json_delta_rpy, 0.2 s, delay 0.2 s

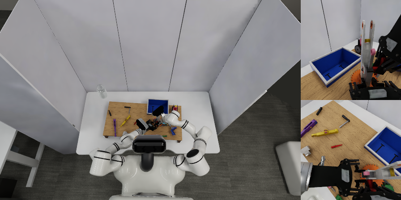R 368 -81 180, 25 23 -94, 68 -73 0, 14. L 375 -49 144, 58 -64 -50, -74 -67 0, 22. Camera -162 13 1510, 48 -2 -87, -1 -100 2

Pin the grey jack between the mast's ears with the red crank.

{"right": {"grip": 0.00}, "left": {"position": {"x": -8.1, "y": 25.7, "z": 6.6}, "rotation": {"roll": -1.3, "pitch": -2.5, "yaw": 0.4}, "grip": 0.35}}
